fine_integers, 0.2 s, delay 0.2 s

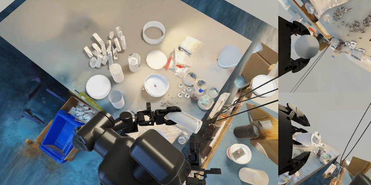R 303 -158 238, 85 52 -8, 18 -42 -89, 105. L 362 -30 180, 67 -73 -10, 50 36 79, 81. Camera 60 57 1280, 23 18 -96, 60 -80 0
30325,-15826,23815,-17082,4872,-11139,10520,36156,-3011,18035,12753,10740,615,8054

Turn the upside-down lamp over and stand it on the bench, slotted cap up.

30856,-15530,23730,-17099,4891,-11167,10506,36157,-3980,18436,12638,10636,574,6246
